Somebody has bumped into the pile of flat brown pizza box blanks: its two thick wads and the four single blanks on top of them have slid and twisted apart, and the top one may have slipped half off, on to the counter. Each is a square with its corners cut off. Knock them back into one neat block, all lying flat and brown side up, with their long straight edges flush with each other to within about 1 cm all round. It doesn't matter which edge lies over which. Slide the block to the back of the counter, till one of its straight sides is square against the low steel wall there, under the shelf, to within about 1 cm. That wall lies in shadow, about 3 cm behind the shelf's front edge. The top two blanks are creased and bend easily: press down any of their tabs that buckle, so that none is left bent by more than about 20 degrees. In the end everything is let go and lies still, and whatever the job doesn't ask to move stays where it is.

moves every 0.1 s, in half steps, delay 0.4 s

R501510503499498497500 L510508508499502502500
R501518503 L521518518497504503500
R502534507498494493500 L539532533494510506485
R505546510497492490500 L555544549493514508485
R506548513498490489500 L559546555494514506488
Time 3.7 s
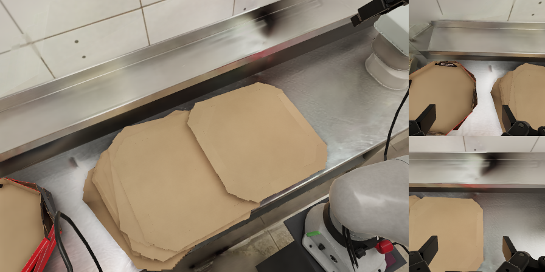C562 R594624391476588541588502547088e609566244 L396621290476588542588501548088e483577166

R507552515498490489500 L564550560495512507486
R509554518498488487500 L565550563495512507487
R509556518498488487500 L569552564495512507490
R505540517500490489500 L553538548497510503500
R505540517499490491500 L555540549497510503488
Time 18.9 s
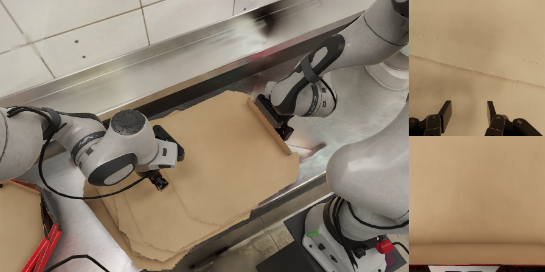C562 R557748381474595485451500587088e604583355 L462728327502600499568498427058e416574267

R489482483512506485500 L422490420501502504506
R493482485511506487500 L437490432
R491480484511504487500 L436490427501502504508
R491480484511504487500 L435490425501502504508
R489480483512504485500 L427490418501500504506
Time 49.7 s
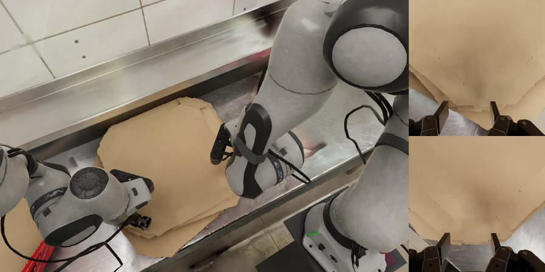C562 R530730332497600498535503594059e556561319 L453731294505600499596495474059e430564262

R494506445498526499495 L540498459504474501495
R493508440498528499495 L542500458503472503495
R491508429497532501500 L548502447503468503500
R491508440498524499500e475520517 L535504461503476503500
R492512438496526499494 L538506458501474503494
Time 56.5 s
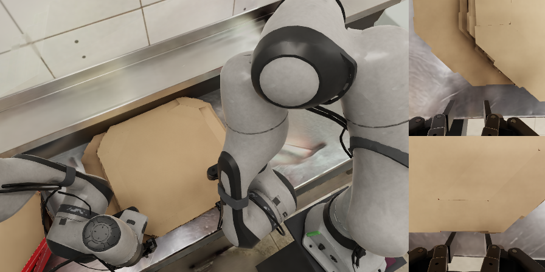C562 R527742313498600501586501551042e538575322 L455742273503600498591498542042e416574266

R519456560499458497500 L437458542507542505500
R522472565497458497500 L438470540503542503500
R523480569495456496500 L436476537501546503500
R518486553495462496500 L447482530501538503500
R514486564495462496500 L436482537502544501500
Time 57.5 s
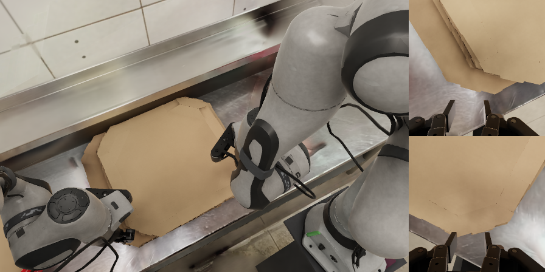C562 R532727334499600503550498587042e557558312 L439727286500600499600500491042e429559254

R501508587494464498512 L427508547499540504512
R503514594495464496513 L424514554497540503513
R503520590495464496510 L428518555496538501510
R503526596493464495513 L427524559496540499513
R502528598493462495512 L426530561494542498512
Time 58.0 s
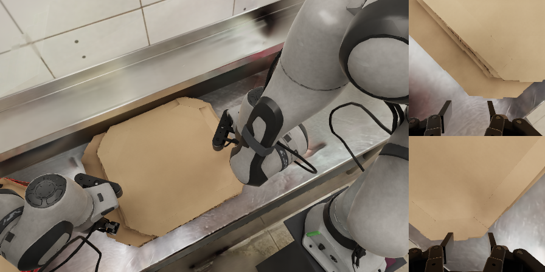C562 R532725347498600503531498595054e560558315 L428725293500600502595500469054e426559250

R503528594493464495509 L430530556494540498510
R503536596493462495510 L430538560494542498510
R503544596493458495510e480546569 L432546563495546496510
R500542578493464495507e479542560 L444544551495538496510
R495562564495460496500 L455566544495540496500
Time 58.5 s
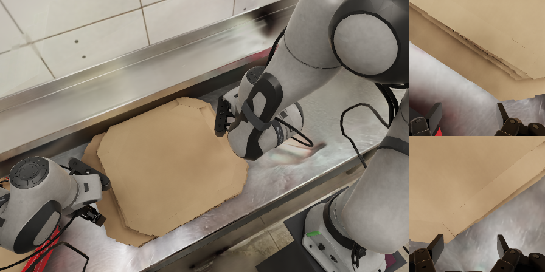C562 R532726363498600503511497599076e561560322 L417726304499600502585502447076e420561251

R491582550495454496500 L464586536495544496500
R489596537495452496500 L471600528494548498500
R488606530495452496500 L474610521496550501500
R486598523496458499500 L480602516496544501500
R486586516497464501500 L485588514498538499500
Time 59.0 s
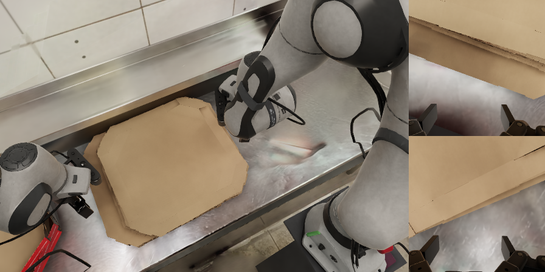C562 R533731376499600502488498599085e559566331 L409731313500600502570502428086e411569255

R475564512497474501500 L486566516498528499500
R468546508497480501500 L488550517499522502500
R452530504497486501500 L490534518499516502500
R442520501499490502500 L493526519499512502500
R439516498497492501500 L495520520499510502500
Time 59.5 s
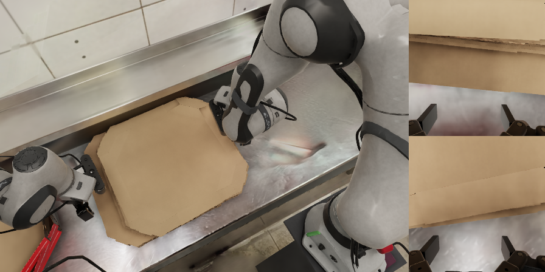C562 R532744378500600501467499594085e554575340 L409743315501600500553500415086e405578262

R439516494 L495518520499508502500
R444516491 L497518520499506502500
R442518490 L497518520
R440516490 L499518521
R438516489496504501500 L502518526
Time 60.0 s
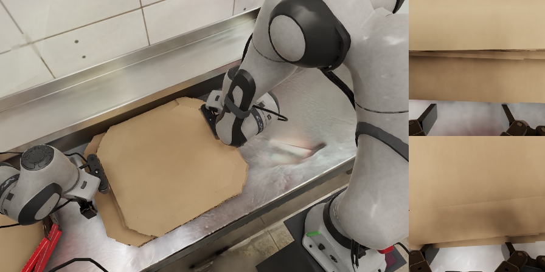C562 R523746378499600501459498591085e550579341 L410746318501600501548500412086e404582266

R438516489495504502500 L504518531498502499500
R439516487493504502500 L509520535
R439514487493504502500 L508520543499502496500
R438514489493504502500 L506520549
R438514489494504500500 L502520556502502494500
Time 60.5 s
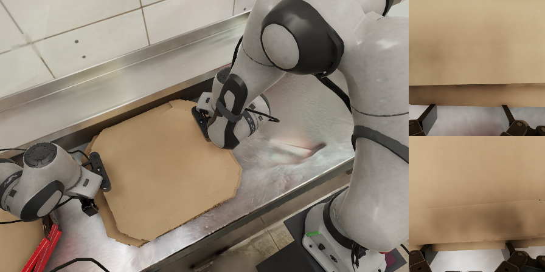C562 R517747376498600502458498591085e547580340 L411746320500600501547501412086e404582267

R438514489494504500500 L496524556502502494500
R434512490495504502500 L494524549500504494500
R427512490495504502500 L496524547500502494500
R423512490496504505500 L496522549500502494500
R419510491496504505500 L497522552502500494500
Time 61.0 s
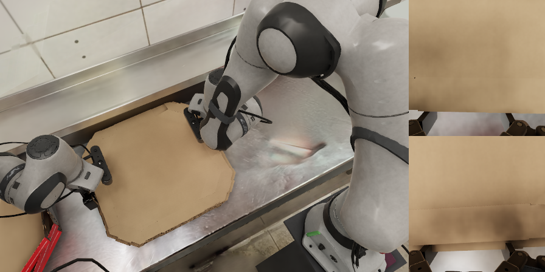C562 R511747375497600500458499591085e546581339 L410746325499600501547501412086e404583267

R415510489496506505500 L500522549503500492500
R410510490495506507500 L504522548503500492500
R408508489497506508500 L507522547503500492500
R407508489497506508500 L506520549503500492500
R402508489497506508500 L508520551503500492500
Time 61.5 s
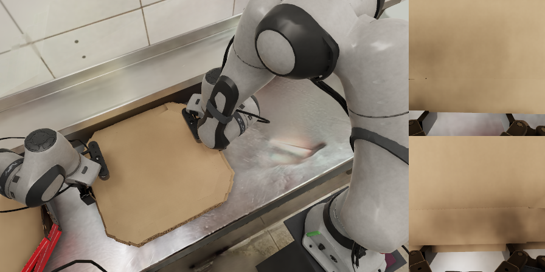C562 R510747374499600499458500591086e545581339 L408746328499600500546500411086e403585267

R404508490497506508500 L511520546503500492500
R408508491497506508500 L518520540505500491500
R410508492499506510500 L524518536505500491500
R412506491499506510500 L526518534505500491500
R412506491499506510500 L526516534505500491500
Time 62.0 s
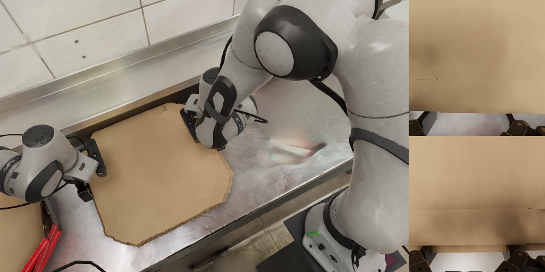C562 R509747374499600498457501590086e545581338 L405746330499600499546500411086e402586267

R412506491499506510500 L526516534505500491500
R412506491499506510500 L526516534505500491500
R412506491499506510500 L526516534505500491500
R426504493499506508500 L519512526503500492500
R441504494500506506500 L511508517502500494500
R468500500501506503500 L495502502501500496500
R496498505504506501500 L481496489501500498500
R512490513504506499500 L471476481
R529482519504506499500 L463456472
R535456521 L467418461
R536432519 L474384453
R518406517 L488360437495504502500
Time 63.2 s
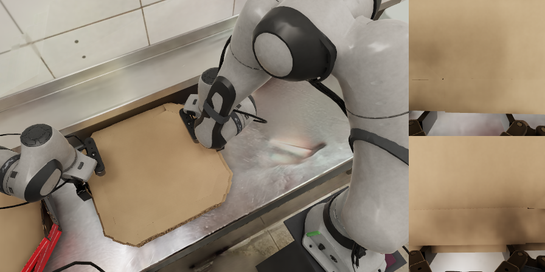C562 R508747374499600499458501591086e545581338 L404746331500600500547501411086e401584265

R506390513 L498346421492504504500
R482406509494496498500 L505360413492504506500
R462428506493494495500 L509378408490504505500
R457456502493492495500 L505408413490504505500
R435484503493492495500 L500436428492504506500
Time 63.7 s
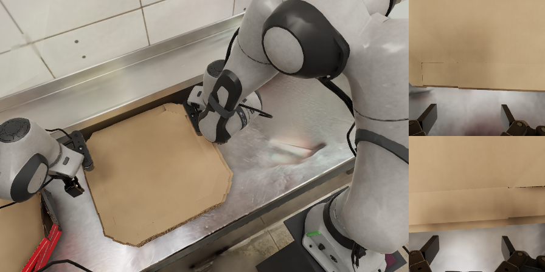C562 R511738379498600502461497592086e548576335 L402728330502600504548502412086e404574255

R419500508493492495500 L495456441492504504500
R418510510491492495500 L492468455492504504500
R414528515491494495500 L490480467495504502500
R420542517493496495500 L487488476
R438544514493496495500 L487492483
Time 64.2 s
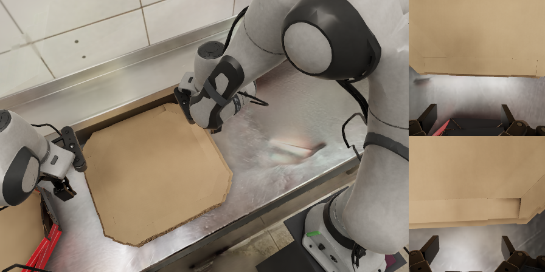C562 R503727381498600502458498591086e550570330 L405711320501600502547502412086e417559242

R454554511493498495500 L488494487
R468558508493498495500 L489496490
R477552505493500495500 L489496490
R482550502495500496500 L489496490
R484546503495500496500 L492496493
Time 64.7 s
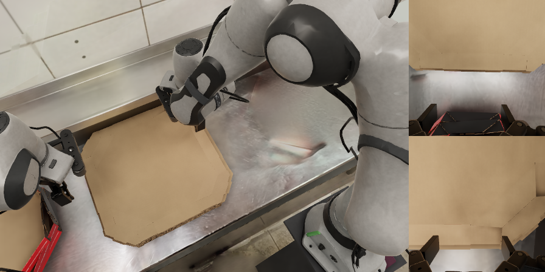C562 R490730383499600501455499589086e545575331 L406709317500600501547501412086e422556240

R485540501 L497498497
R487536502
R489536502
R489534502
R489534502
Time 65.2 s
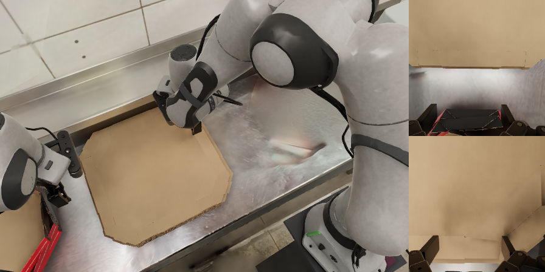C562 R489736384500600499454500589086e542580334 L404708316500600500546500411086e423556240

R489534502
R489532502
R489528502
R489524502
R489520502
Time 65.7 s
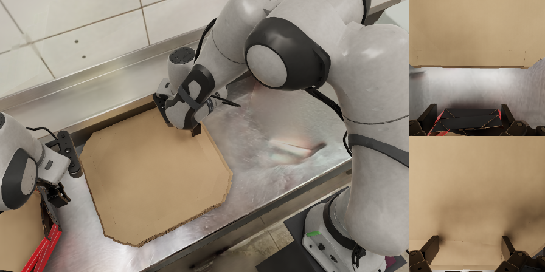C562 R488739384501600499454501589086e540582335 L404708316500600500545500411086e423556240

R489518502
R491518501
R492518499
R494516498
R494516498
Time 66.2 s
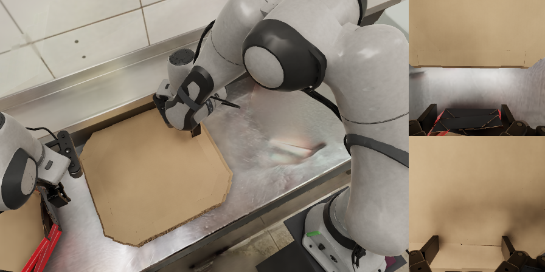C562 R488740384501600499454501589086e540583336 L404708316500600500545500411086e423556240

R494516498
R494516498
R494506498
R496496499
R505472498
R514446496
R539420492
R568396488
R605384479
R632380474
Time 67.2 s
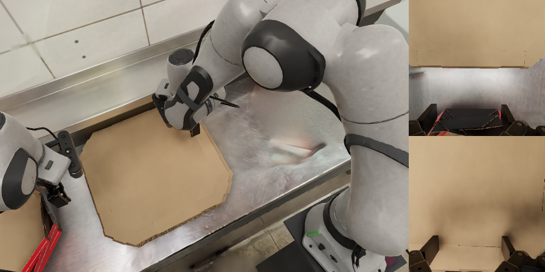C562 R487740385500600499454501589086e541582335 L404708316500600500545500411086e423556240

R611408473497496497500
R609422468497496497500
R603434466497494497500
R604440464497494497500
R602442470496494499500
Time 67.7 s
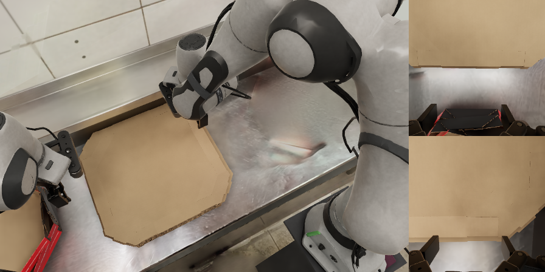C562 R496726386499600500456499590086e548573332 L404708316500600500546500411086e423556240

R594444473
R583450476
R570456476498496499500
R557462475
R546468476
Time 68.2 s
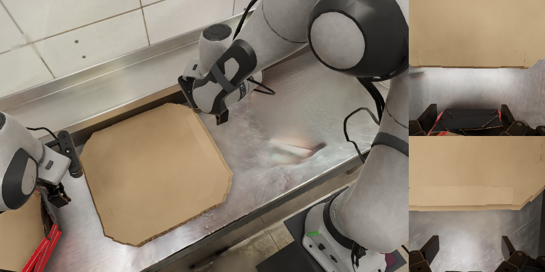C562 R511717384500600500456500590086e558563326 L404708316500600500546500411086e423556240

R541472478
R540474482
R541476485
R541476485
R541476485
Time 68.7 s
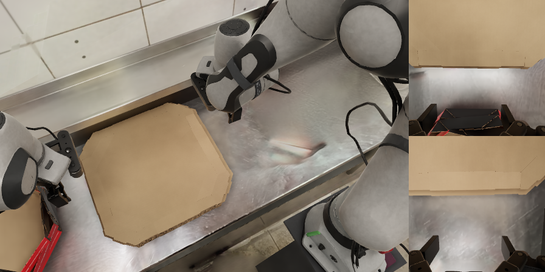C562 R519712382500600501456499590086e565558321 L404708316500600500546500411086e423556240

R535478485
R529480485
R524482485
R522484486
R519486488
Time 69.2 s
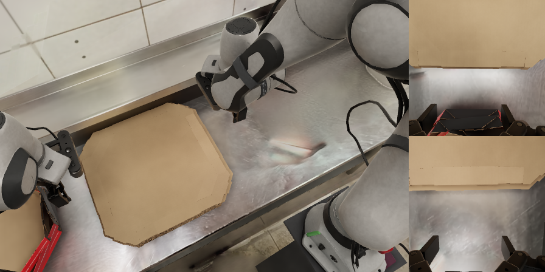C562 R522711382499600501456499590086e567557319 L404708316500600500546500411086e423556240

R513490492
R506494494
hold
hold
R496504501
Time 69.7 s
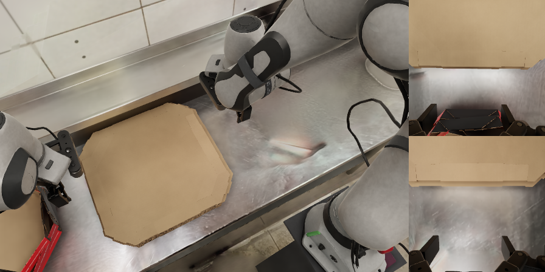C562 R526709380500600500455500589086e569556317 L404708316500600500546500411086e423556240

R495504502
R495504502
R495504502
R495504502
R497504503
R497504503
